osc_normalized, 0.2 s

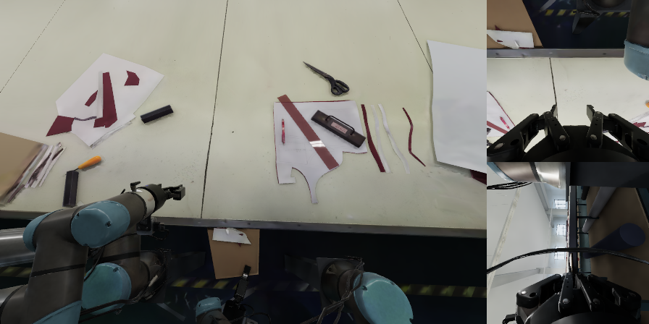R 32 -16 -8, 95 -30 0, 0 -1 -100, 5. L 285 254 173, 47 0 -88, 0 100 0, 68. Camera 122 -10 794, 39 3 -92, 4 -100 -1

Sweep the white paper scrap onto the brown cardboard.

[0.000, 0.000, 0.000, 0.000, 0.000, 0.000, 1.00, 0.016, 0.036, 0.014, 0.000, 0.000, 0.000, -0.53]
